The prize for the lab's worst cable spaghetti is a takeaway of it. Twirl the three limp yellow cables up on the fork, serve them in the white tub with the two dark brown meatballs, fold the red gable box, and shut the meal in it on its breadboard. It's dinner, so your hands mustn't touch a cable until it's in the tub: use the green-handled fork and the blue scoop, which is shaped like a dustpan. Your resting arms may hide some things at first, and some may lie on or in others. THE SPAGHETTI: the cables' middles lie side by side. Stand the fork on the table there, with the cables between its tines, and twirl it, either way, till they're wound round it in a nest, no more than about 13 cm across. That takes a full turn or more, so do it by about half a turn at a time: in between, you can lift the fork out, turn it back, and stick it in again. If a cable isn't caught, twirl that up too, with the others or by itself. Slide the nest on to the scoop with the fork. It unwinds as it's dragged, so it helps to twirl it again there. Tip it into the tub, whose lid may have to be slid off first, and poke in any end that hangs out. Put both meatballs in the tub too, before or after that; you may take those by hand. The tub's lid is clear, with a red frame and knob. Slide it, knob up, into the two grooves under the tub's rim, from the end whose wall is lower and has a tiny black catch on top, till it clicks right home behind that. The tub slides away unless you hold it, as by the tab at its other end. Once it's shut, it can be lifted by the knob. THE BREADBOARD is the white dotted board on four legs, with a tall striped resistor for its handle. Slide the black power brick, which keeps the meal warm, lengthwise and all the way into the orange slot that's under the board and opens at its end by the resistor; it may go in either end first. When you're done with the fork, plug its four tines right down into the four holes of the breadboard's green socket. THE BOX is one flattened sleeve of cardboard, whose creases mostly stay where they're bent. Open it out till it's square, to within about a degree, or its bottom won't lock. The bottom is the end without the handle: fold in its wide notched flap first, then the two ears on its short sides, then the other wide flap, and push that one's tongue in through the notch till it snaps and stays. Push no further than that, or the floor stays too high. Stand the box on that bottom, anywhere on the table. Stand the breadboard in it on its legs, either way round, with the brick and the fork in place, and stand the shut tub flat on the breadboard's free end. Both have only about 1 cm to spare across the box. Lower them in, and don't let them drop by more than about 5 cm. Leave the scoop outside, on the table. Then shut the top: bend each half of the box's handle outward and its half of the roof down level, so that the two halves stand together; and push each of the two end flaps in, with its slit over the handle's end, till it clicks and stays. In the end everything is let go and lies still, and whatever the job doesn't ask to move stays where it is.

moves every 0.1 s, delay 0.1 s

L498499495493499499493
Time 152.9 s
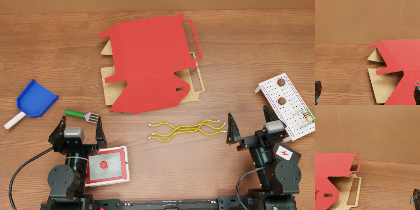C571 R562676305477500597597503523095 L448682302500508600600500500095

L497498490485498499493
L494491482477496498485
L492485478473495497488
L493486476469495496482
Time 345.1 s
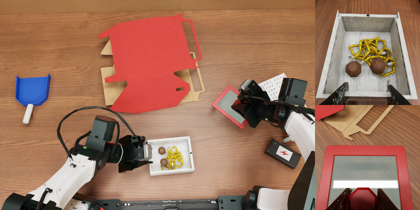C571 R563709318444574537560505580022 L496714282581558503507496400040

R465487457509455495490 L503492537505501499490
R468488461510455495490 L502494531505501498490
R471489462510456495490 L502497524504501498490
R476499466508463497490 L502496515504501498490
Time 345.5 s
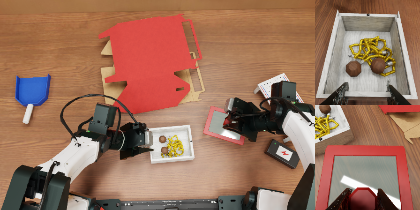C571 R553707303437577513526506596022 L497714290581558503506497400040

R482511468505469498490 L501496512503501498490
R489518478502480499490 L501498505
R494523483499488499490 L501499500501501499490
R497519488497494500490
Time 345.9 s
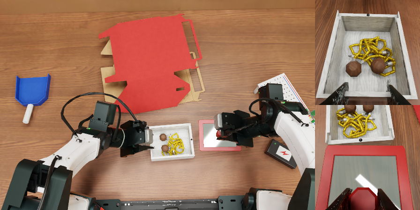C571 R548708296437578500499500600022 L497715291582558504505498400040

R498513491497496500490 L501499499
R498508492497497501490 L501499499
R498506493497498501490 L501499499
R498506493497498501490 L501499499
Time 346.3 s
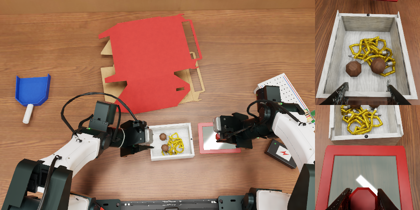C571 R548711295438578498497500600022 L497715292582558504506499400040

R498506493497498501490
R498506493497498501490
R498506493497498501490
R498506493497498501490
R498505494498498501490
R498503496
R498501498
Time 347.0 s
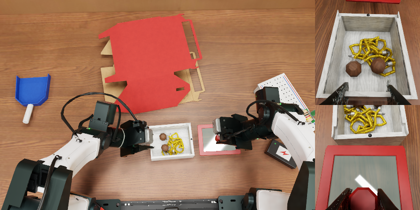C571 R548712293438578496496502600022 L497715292582558504506499400040

R498501498
R498501498
R499501499
hold
